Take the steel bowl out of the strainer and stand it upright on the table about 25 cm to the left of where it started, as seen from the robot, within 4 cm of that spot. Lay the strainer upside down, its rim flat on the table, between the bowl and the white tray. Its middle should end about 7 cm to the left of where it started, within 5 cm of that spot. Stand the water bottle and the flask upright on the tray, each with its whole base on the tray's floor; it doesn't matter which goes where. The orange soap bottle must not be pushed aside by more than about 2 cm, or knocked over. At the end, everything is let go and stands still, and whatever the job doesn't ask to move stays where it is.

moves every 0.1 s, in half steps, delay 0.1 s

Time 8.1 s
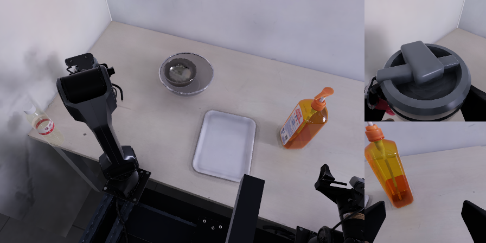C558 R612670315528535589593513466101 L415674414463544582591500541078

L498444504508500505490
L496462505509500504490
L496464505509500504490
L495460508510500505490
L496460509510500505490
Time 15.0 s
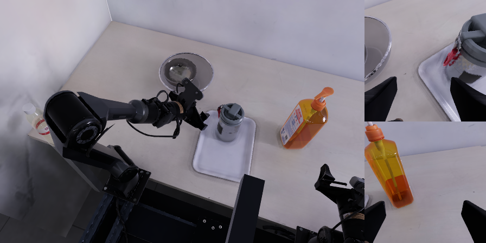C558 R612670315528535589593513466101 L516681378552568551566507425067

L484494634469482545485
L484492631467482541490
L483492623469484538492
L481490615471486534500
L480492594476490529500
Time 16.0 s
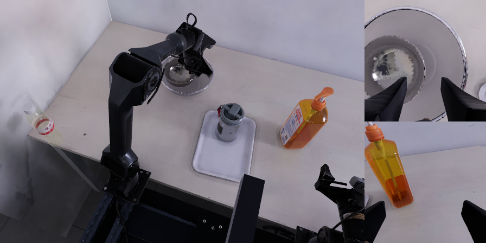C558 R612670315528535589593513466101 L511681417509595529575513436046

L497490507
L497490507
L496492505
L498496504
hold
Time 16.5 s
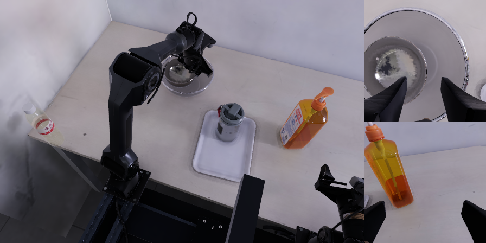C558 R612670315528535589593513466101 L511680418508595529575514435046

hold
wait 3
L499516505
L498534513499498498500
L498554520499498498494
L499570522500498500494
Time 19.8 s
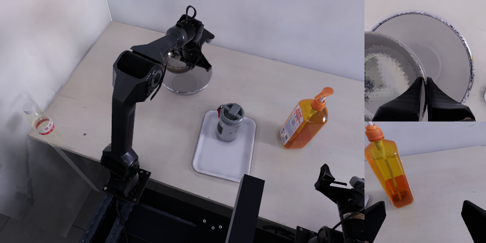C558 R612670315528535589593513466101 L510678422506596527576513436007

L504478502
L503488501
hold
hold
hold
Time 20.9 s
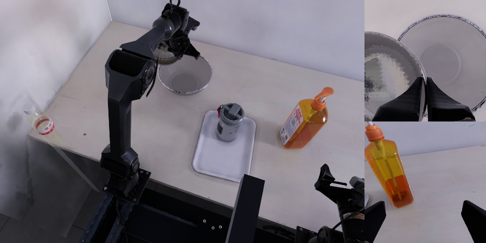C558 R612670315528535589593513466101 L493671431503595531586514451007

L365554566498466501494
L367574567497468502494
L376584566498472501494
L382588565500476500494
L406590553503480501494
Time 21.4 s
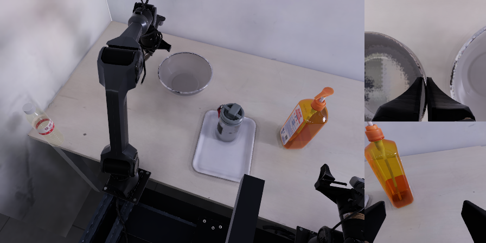C558 R612670315528535589593513466101 L467682442495596528595513471007

L426590543503486501494
L454582528503492501494
L478572518
L492552510
L498542504
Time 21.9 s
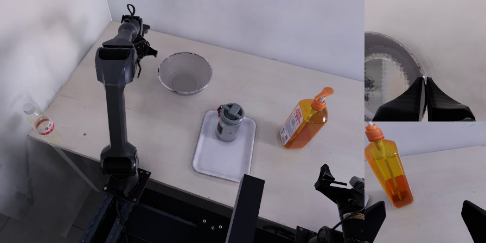C558 R612670315528535589593513466101 L455697448493596528597513479007

L498530501500500500534
L498522501500500500534
L499520498498500501524
L500522496497500499505
L500522496
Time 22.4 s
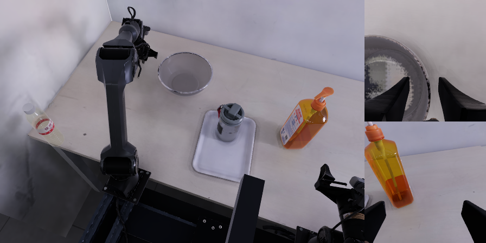C558 R612670315528535589593513466101 L455698449493595530597514479039

L500520496
L499520494
L500518493
L500512496
L499504498
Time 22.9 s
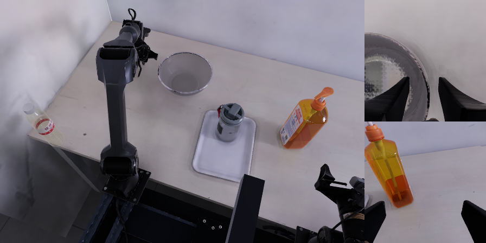C558 R612670315528535589593513466101 L455700449493595529597513479039

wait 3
L501472497
L503448493
L519422481498506504500
L536400471499512505500
L569406451496522509500
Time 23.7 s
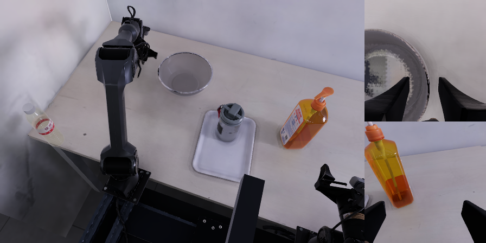C558 R612670315528535589593513466101 L456693446493596528597513478039

L599422435494534513500
L619452415492544517505
L628472403489550521505
L627482397490552522500
L626484395491554524500
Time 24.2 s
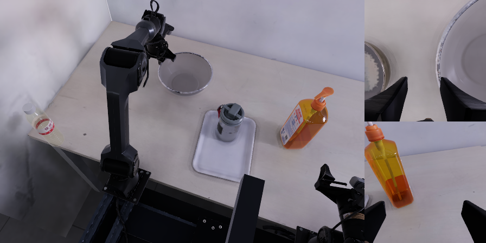C558 R612670315528535589593513466101 L480684431492596526584521450044

L622484393494558525500
L619486392497560525500
L613486393497558525505
L607488395498558524505
L586488407500550523500
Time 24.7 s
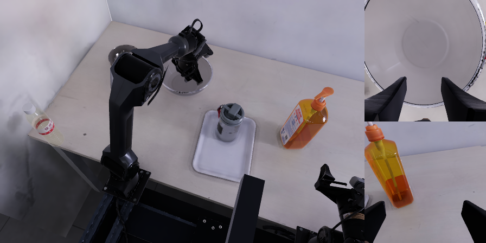C558 R612670315528535589593513466101 L505683412489596527557529423047

L570488420501544521500
L538488451501526513500
L511488477501512509500
L496488490501504506500
L491488496
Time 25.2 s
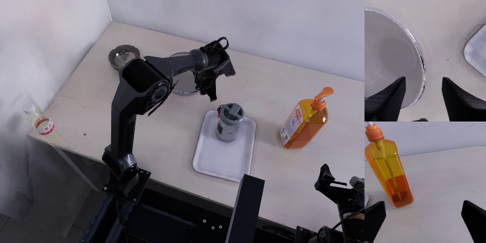C558 R612670315528535589593513466101 L517682400488595530534532412049

L490488499
L492488498
L493490497
L496494498
hold
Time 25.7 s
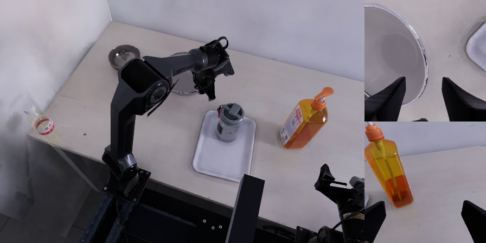C558 R612670315528535589593513466101 L516681400486594530534533412049

hold
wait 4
L496518505
L495536510
L491556520499498498493
L493574527501498497493
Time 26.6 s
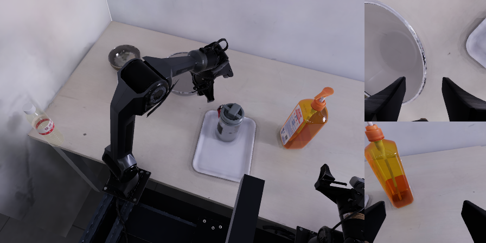C558 R612670315528535589593513466101 L515683400485594530532533411047

L491582531501498497488
L493582530501498497491
L493568527501498497492
L496558524
L498542520
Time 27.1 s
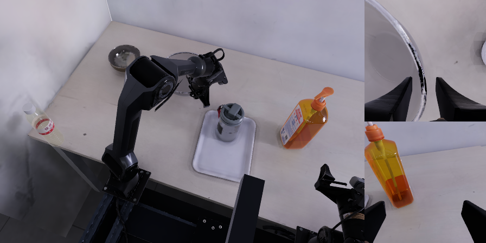C558 R612670315528535589593513466101 L513696404485594530532533411031

L499532514
L500522512501496497469
L501516509501496497469
L500514507501498497485
L499514505499498498493
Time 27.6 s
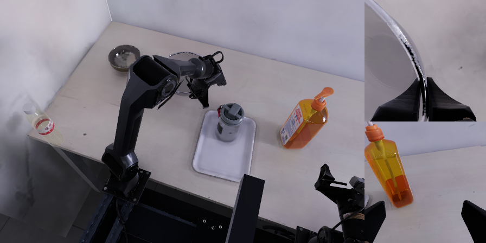C558 R612670315528535589593513466101 L513700405486594530533533412008

L499514505500498500493
L499514505500498500493
L500488504
L499462503
L498440501
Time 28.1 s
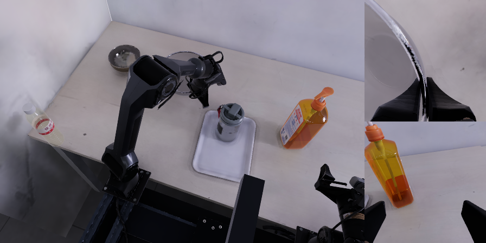C558 R612670315528535589593513466101 L513700406486594531533534412008

L500420500
L503430501
L503450501
L503468501
L503476501
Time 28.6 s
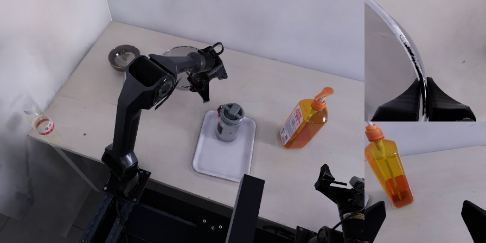C558 R612670315528535589593513466101 L512692406485594530533533411008

L503476501
L504476500
L504480500
L503486501
L503492501
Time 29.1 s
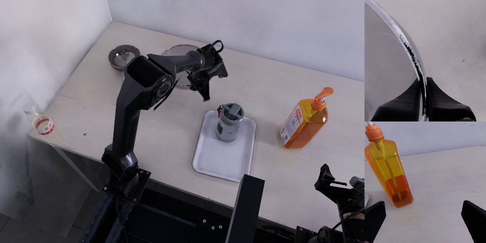C558 R612670315528535589593513466101 L513690406485594530533533412008

hold
hold
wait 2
L501500506504490488493
L501500513509480476493
L502500522514466461493
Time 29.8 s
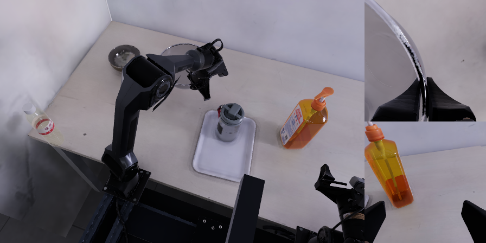C558 R612670315528535589593513466101 L513689406487594530536533413008

L504500530518456449493
L507494535520450441493
L509488537521448435493
L508478540520448434493
L509470541519448432493
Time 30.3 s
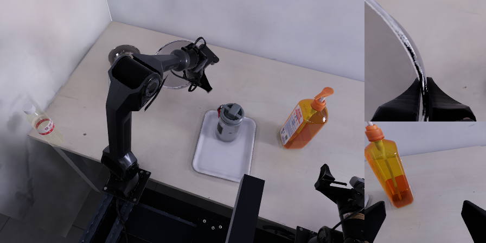C558 R612670315528535589593513466101 L512687412508591541571524434008

L507462542519448432493
L505456544520450429493
L503450543520452429493
L501444544519452427493
L498438546518454426493
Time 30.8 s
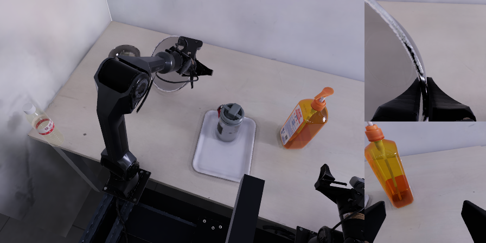C558 R612670315528535589593513466101 L512680420528576559594491467008

L493432546518456426493
L487430548517458424493
L483428548516460422493
L480430547518464421493
L478432544520466425493
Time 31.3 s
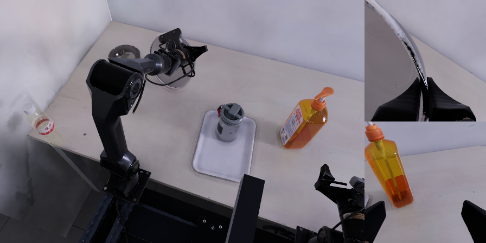C558 R612670315528535589593513466101 L509668430537553576584446496008

L472436545518468421493
L466442549517468420493
L460456550518470419493
L457470549517472420493
L451484546517476420493
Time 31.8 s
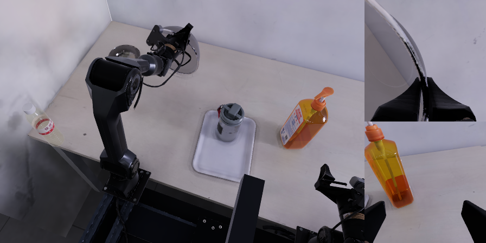C558 R612670315528535589593513466101 L502655441537520591539408504008

L445490545518478421493
L452504536517482436493
L458516528516486450493
L473530517515490470493
L482538509512494486493
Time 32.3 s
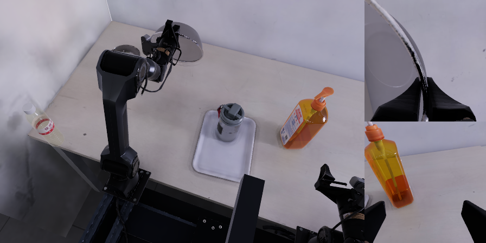C558 R612670315528535589593513466101 L494656448529500596501400500008

L489538502510496496493
L492536498507498500493
L493522497505498501508
L493520497
L495518496
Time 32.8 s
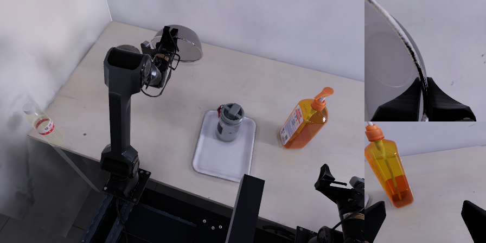C558 R612670315528535589593513466101 L493661449527494596497400495008

L495518496
L495518496
L492522486498498504514
L490526476495500503500
L487530463490500504500
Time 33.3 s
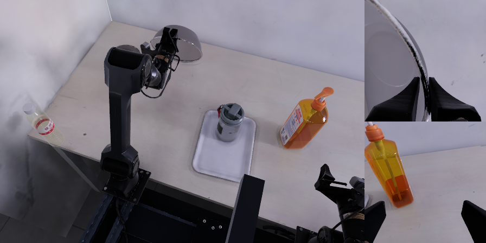C558 R612670315528535589593513466101 L493662448527494596498400495017

L487526456490500504494
L486528450486500504504
L485532448484500505506
L487528452480500505518
L489520455480500505515
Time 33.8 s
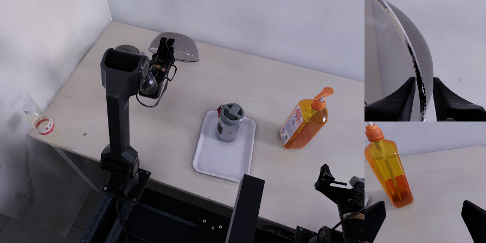C558 R612670315528535589593513466101 L490667439526502596501400502028

L491512463482500504518
L492508467483502503512
L496504479488502503505
L500502488494502501500
L503500493
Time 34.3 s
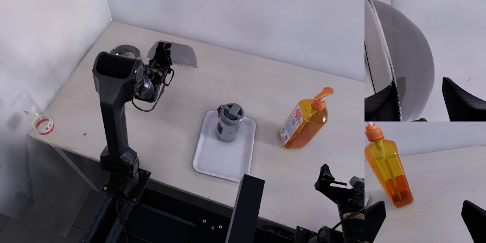C558 R612670315528535589593513466101 L487670432526513596503401513049

L504498495
L502498496
L502498496
L502498496
hold
hold
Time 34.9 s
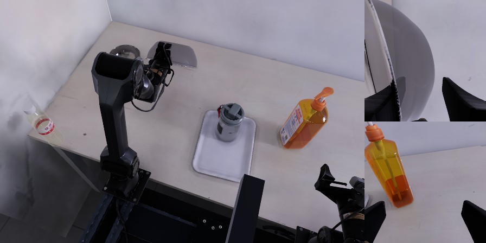C558 R612670315528535589593513466101 L488669432526514595504401513049

hold
hold
L500514496489500502511
L499526494480500505511
L498546492466500509524
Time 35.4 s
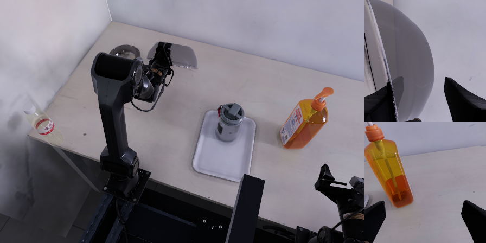C558 R612670315528535589593513466101 L488670431526517595504401516057

L496560490458500512519
L497568488458500512524
L496568486462500511516
L494566475470500509513
L492566467476500507506
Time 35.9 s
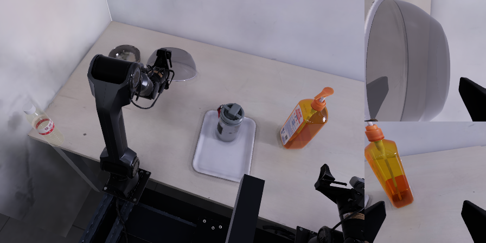C558 R612670315528535589593513466101 L486684427524546586512411544096

L490566461484500505500
L489570455486500504500
L490558457492500502500
L491540463
L490522464
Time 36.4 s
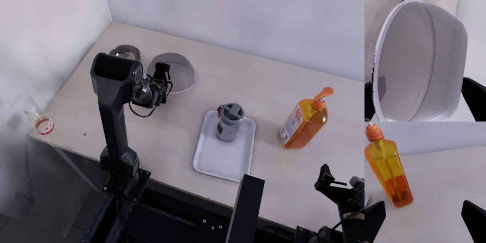C558 R612670315528535589593513466101 L484695418523554581514416552099

L489508462
L487488456
L488468453
L489452460
L490454461
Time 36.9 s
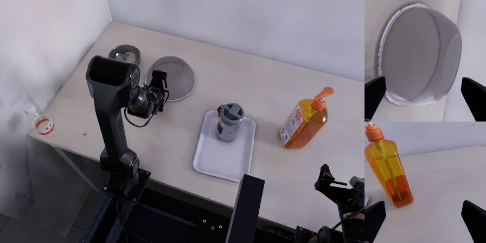C558 R612670315528535589593513466101 L482691409523552582513415550099

L493476474
L495494484
L497504495
L498506497
L499506498
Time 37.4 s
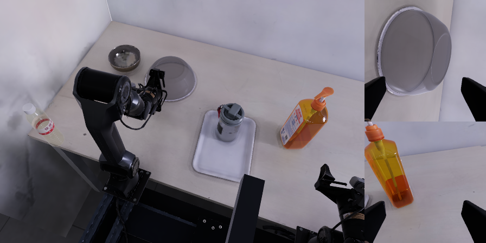C558 R612670315528535589593513466101 L481687406523552582513415550099

L499504498
L499504498
L499504498
hold
hold
L470500485496498512500
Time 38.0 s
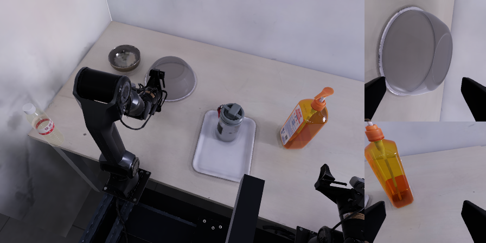C558 R612670315528535589593513466101 L481687406523552582514415551099

L439500474494496525500
L402498454490494541500
L378498443487492552500
L363496429484490559500
L357494423483488560500
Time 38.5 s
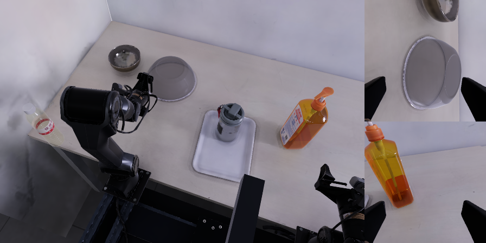C558 R612670315528535589593513466101 L464686398506560580531423555099

L356488417482484558500
L356484414481484556500
L361478411479482557494
L364472407478480556494
L371464403474480561500
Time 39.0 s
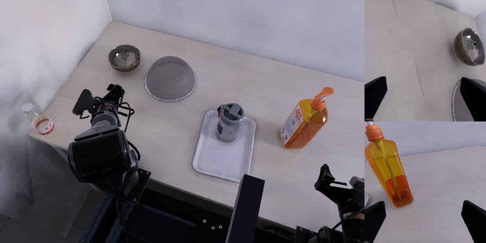C558 R612670315528535589593513466101 L433682381470565570550447569095

L374458401472480562500
L384452402469480561500
L391446402468478559500
L408448415470482551500
L424448429474484546500
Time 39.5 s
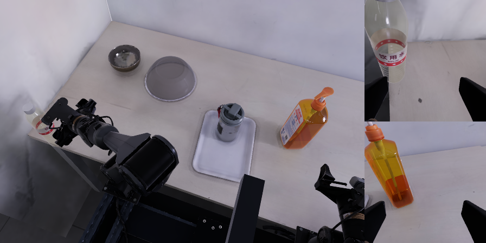C558 R612670315528535589593513466101 L408675359436558550552484584093

L451458462485492530500
L472466489495496519500
L486474504500500512500
L490478506504500510500
L491478508505500509500
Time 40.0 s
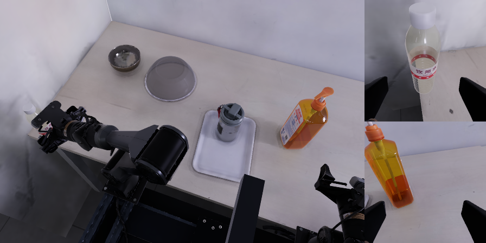C558 R612670315528535589593513466101 L401672352426554541549501587093

L491480505506498506500
L495488503
L498494501
hold
hold
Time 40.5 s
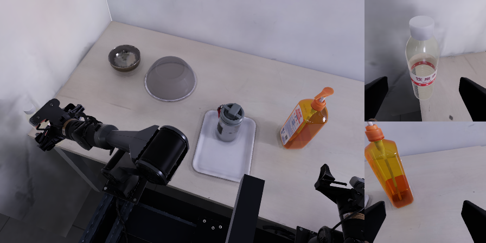C558 R612670315528535589593513466101 L400669352425550542549501587093

hold
hold
L487508506501500502493
L474516511502498503493
L456526520503498505493
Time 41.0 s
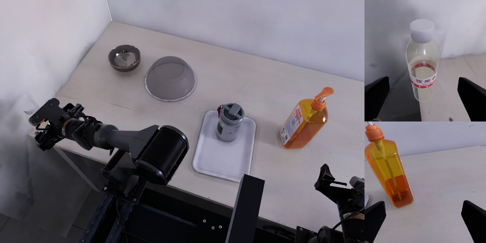C558 R612670315528535589593513466101 L398668354423547543549500587087

L446540523501498502495
L446542523
L449538524
L459530521
L467522518
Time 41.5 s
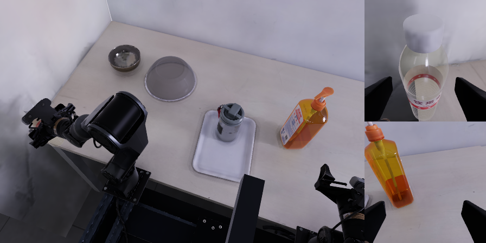C558 R612670315528535589593513466101 L389675358423548543549500587082

L477518512
L485516507
L493514504499498498460
L498512501499498498460
L499512498499500498460
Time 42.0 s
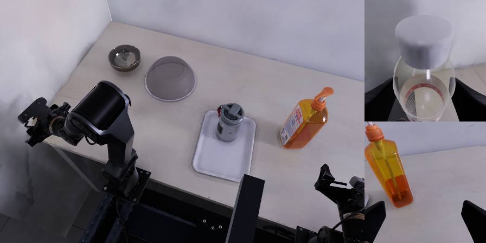C558 R612670315528535589593513466101 L385677360422547542548500588061

L501512502499502498460
L501510502499502498460
L503510501498502497460
L504484500
L504458500
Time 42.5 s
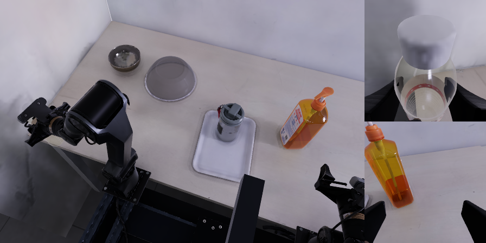C558 R612670315528535589593513466101 L384677360422546543548500588055

L504424500
L500388500
L490370504506500510490
L485362507508498516490
L485394507508498516490
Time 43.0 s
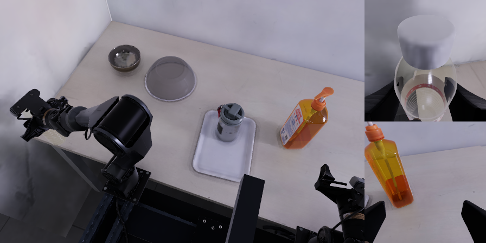C558 R612670315528535589593513466101 L386668359427555540548500588055

L490426506508500514490
L491446505508500514490
L493450507508500514490
L491446508509502515490
L491446508510502517490
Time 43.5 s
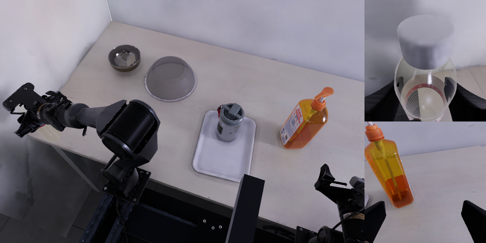C558 R612670315528535589593513466101 L386663359426555539547501588055

L491452508509502515490
L493466507506502510490
L496478505504502507490
L497490502
hold
